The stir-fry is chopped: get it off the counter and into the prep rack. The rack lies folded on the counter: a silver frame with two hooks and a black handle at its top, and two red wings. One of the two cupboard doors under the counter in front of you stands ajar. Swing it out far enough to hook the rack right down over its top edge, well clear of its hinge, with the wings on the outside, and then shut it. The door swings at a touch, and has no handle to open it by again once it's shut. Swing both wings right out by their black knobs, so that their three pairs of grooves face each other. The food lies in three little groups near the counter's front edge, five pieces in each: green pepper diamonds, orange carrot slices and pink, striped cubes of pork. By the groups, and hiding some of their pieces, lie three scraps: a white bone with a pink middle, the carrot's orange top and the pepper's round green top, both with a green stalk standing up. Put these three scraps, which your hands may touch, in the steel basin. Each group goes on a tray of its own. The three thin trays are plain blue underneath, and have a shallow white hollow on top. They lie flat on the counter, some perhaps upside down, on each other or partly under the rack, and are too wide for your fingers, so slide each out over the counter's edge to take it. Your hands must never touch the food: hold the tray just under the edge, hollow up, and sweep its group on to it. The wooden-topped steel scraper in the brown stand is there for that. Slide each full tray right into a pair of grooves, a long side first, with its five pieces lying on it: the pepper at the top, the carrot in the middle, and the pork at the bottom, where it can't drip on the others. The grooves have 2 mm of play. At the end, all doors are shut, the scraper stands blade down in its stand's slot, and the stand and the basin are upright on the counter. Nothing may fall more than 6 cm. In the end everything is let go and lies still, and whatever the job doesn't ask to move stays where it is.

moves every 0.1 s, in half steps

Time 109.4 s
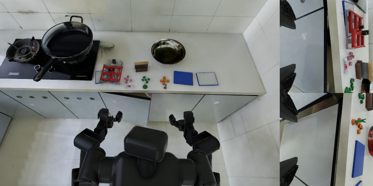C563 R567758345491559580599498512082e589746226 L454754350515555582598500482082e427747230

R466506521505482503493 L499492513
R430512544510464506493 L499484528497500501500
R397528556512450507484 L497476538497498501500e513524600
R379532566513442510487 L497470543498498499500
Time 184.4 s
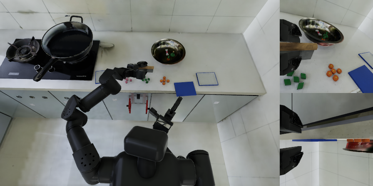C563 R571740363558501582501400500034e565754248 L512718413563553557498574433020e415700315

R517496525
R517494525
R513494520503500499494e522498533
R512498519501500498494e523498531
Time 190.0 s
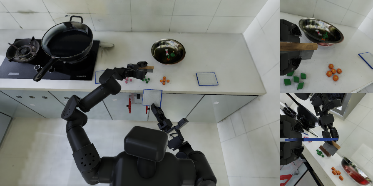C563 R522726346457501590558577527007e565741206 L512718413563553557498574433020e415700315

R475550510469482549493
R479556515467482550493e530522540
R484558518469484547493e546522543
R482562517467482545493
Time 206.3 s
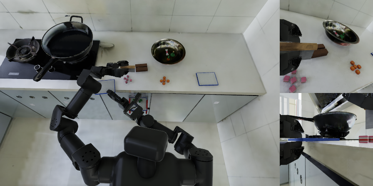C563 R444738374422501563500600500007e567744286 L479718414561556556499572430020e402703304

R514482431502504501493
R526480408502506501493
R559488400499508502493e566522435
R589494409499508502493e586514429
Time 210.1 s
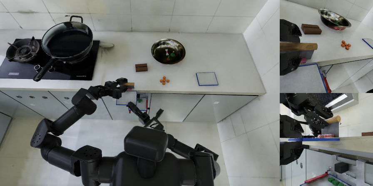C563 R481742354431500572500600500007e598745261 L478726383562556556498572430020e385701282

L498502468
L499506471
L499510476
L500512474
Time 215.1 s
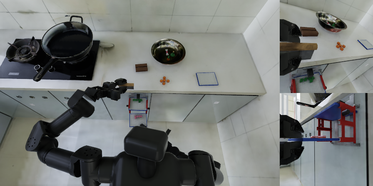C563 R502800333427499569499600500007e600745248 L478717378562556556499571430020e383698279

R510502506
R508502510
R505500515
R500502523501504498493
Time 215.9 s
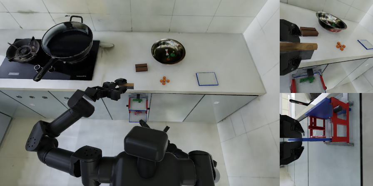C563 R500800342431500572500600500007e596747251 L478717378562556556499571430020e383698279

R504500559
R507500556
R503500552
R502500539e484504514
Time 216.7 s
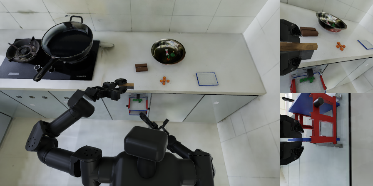C563 R501800357432500573500600500007e591748259 L478717378562556556499571430020e383698279

R502500504
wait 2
R501500503
R501500506
R501500506500500500514
R501500506500502500514
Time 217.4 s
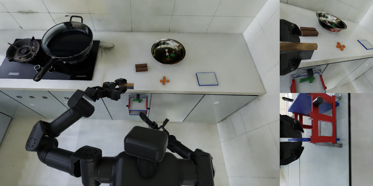C563 R501800357431500573500600500008e590748259 L478717378562556556499571430020e383698279

R502500504501502498512
R502502501500500500506
hold
R501504498
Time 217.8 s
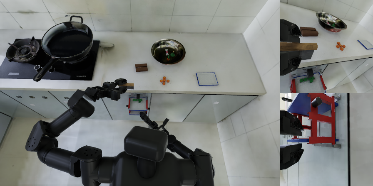C563 R501800358432499573499600500020e590748260 L478717378562556556499571430020e383698279

hold
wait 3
R504502490
R509502482
R518502459
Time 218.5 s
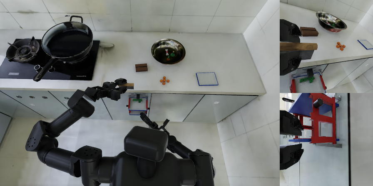C563 R501800356432499573499600500020e591748259 L478717378562556556499571430020e383698279

R527502441
R532492449501504494500
R534480464502508489500
R551446494505518480500
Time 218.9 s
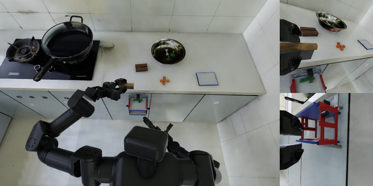C563 R509798348435503576506600501020e599745249 L478717378562556556499571430020e383698279

R566424511506528471500
R581398522512534465500e541470438
R583390518512536462500e530474444
R591390524510538461505
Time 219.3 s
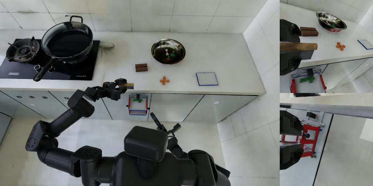C563 R523783351454512588531595503020e606740239 L478717378562556556499571430020e383698279

R589388527509534463505
R584390536504526460505
R581392543499520460500
R576388556496512460500
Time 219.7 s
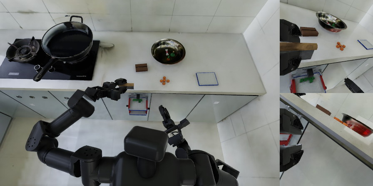C563 R543761359480523595561579494025e616732242 L478717378562556556499571430020e383698279

R571388563492508460500e557444559
R570382569490504459500e557436568
R568380568490502459500
R572378570492502455500
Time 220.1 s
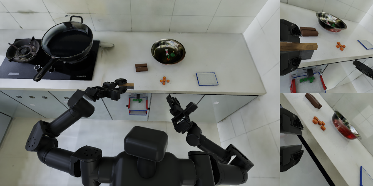C563 R556745370491537592579560484025e626721253 L478717378562556556499571430020e383698279

R571380572492504455500
R579390577490502459500
R589402581488500459500
R608430588484496464500
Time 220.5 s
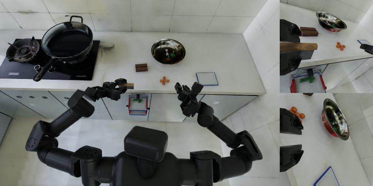C563 R573726386503550587594529480025e631706270 L478717378562556556499571430020e383698279

R611454590483490471500
R621488589479488477500
R619514585475486484500
R618528583472486488500
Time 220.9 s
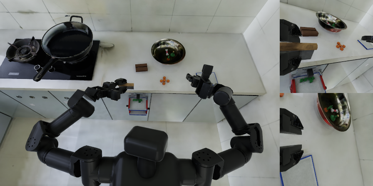C563 R591725401502561579598513488025e630698280 L478717378562556556499571430020e383698279

R616530582471486489500
R594524565476490492500
R570516546484494495500
R557514538486494496500
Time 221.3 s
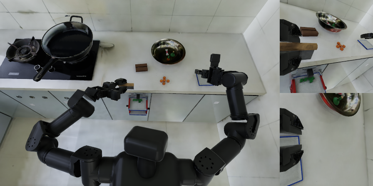C563 R611731415499573568600504497025e621690297 L478717378562556556499571430020e383698279

R555516536484492495500
R547512534489494495500
R542510526490496496500
R540512523489496495500
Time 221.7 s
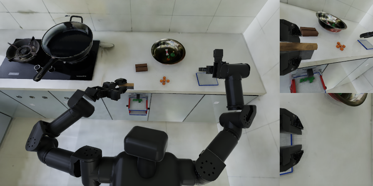C563 R619734421497579562600502502025e613681306 L478717378562556556499571430020e383698279

R539510524490496494500
R527504514495498497500
R518502502
R513500498
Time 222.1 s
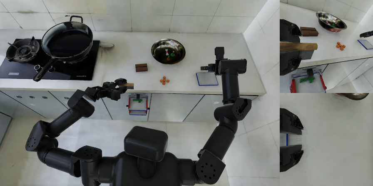C563 R623735424497581559600500504025e606676312 L478717378562556556499571430020e383698280

R504498500
hold
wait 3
R502518501 L540500520
R502536501 L579502540
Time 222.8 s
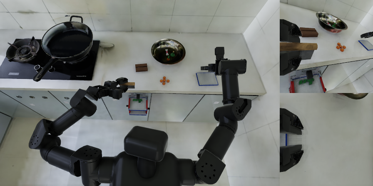C563 R623735424498581559600500504026e606676312 L480717379561556556499571430020e385700282

R501536491 L613500549
R500520486 L619500555
R501506472500504500500 L627498557
R499504460 L628500558
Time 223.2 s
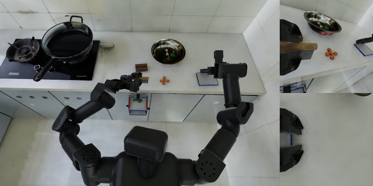C563 R624740421499581559600500502026e610680308 L503717390562556556499571430020e403708303

R502504447500504500500 L627500560
R502504444500506500500 L625502561
R500504446500506500500 L623500560
R501504449497504501500 L621500559
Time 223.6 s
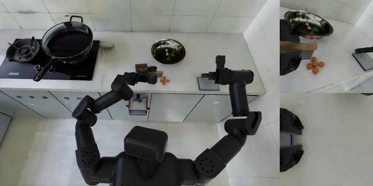C563 R624740411502580560600500497026e620686298 L528718403562556555499571430020e426706317

R502504452497504501500 L612500555
R502504452500504500500 L602500549
R502504454500504500500 L558500529
R503506457498504499500 L520498510
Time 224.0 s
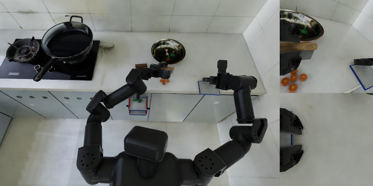C563 R625740402503581559600500494026e626688290 L547718411562556555498571430020e445702323

R502482478500504500500 L497500505
R503460495
R505454489508502510500
R506460475514504518500 Le491486504
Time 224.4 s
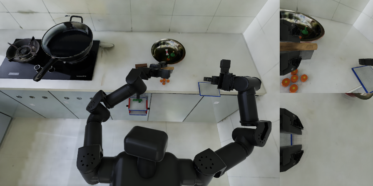C563 R625733398501579562600506492026e630686284 L547718412562556555499571430020e445702324

R521478443523510531506 Le490484505
R519484424530512542506 L494502501
R527498423521512534505 L497502501
R512508439512506526500
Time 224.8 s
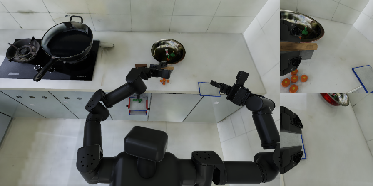C563 R628727386486563576593534488031e639676257 L547718412562556556498572430020e444700324

R502512447511502528500
R512510446511504528500
R517506431510504541500 Le492488502
R518500415510500556500 Le491486504
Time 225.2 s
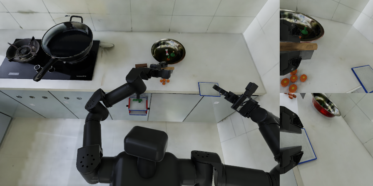C563 R629725375470549582579561493031e638663246 L547718412562556555499571430020e444699324

R529502412510500560500 L496500502
R530502417510500563500
R525520440506496563500
R524536461501492562500
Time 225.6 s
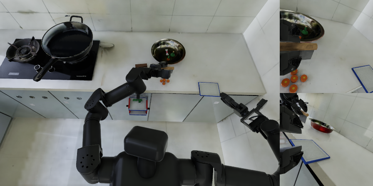C563 R632725361450524583544590501031e638664244 L547718412562556556499571430020e443698324

R516544486497490550500
R518542502495492535500
R513530513498494529500
R511530512498494529500 Le493486503
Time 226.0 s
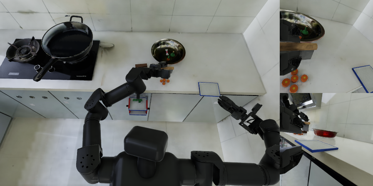C563 R633734361439511578518598500031e638682257 L547718412562556556499571430020e443698324

R510532514499492532500 Le493486503
R513528517499494535500
R514510518501500522500
R517492515501504506500
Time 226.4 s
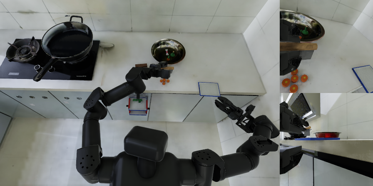C563 R633739363434500575500600500031e633698272 L547718412562556556499571430020e442696325

R512492503
hold
hold
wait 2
R488500511
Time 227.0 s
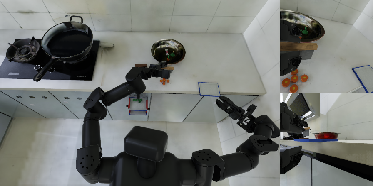C563 R634739363435501576501600499031e633697273 L547718412562556556499571430020e442696325

R479502522502498501500
R478500520
R483498520
R489498517
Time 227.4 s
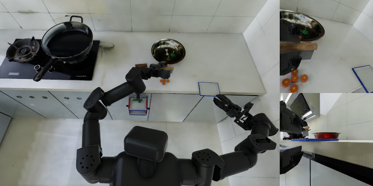C563 R631739367434500575500600500031e632698275 L547718412562556556499571430020e442696325

R488500516
R491498511
R492494509502498501492
R492496509500500500492
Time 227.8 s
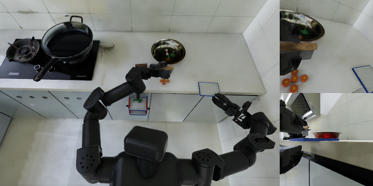C563 R629739369433500574500600500030e631699276 L547718412562556556499571430020e442696325

R491498511500500500494
R493500507
R494498510
R496498507502500501475
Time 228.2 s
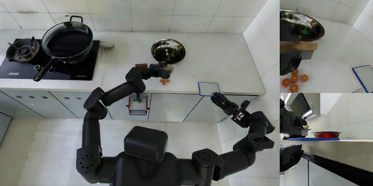C563 R627740371433500574500600500025e631699276 L547718412562556556499571430020e442696325

R501496503502500501475
R502498501500500500483
R502498501500502500493
R500498500500502500493
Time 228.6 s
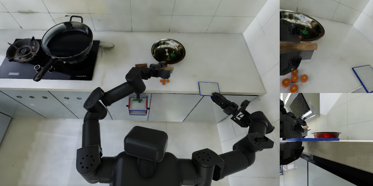C563 R627739371433500575500600500007e631699276 L547718412562556556499571430020e442696325

R501498498500500500493
hold
hold
hold
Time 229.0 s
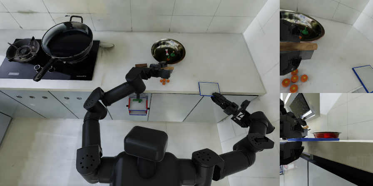C563 R627739371433500575500600500007e632699275 L547718412562556556499571430020e442696325

hold
R500494486
R498490468
R494490445
R481490432
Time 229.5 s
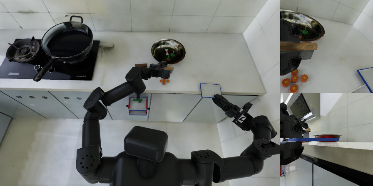C563 R627736364434498576499600501007e636693265 L547718412562556556499571430020e442696325

R453488428
R429486432497496498493
R393500441496494500493
R372510451494494501493
